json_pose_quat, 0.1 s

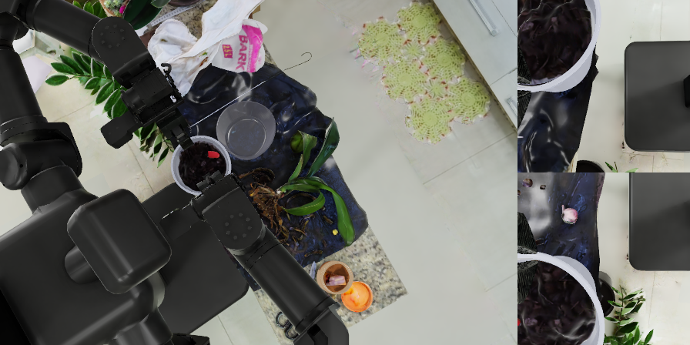R 257 28 120, 0 22 -98, 0 98 22, 7. L 257 168 122, 0 -21 -98, 0 98 -21, 7. Camera 271 -133 1198, 8 13 -99, 83 -55 0
{"right": {"position": [0.257, 0.028, 0.120], "rotation": [0.001, 0.003, -0.994, -0.108], "gripper": 0.007}, "left": {"position": [0.257, 0.168, 0.122], "rotation": [0.001, -0.002, 0.994, -0.107], "gripper": 0.007}}

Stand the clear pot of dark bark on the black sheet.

{"right": {"position": [0.257, 0.026, 0.116], "rotation": [0.002, 0.000, -0.994, -0.105], "gripper": 0.000}, "left": {"position": [0.256, 0.169, 0.118], "rotation": [0.000, -0.001, 0.995, -0.103], "gripper": 0.000}}
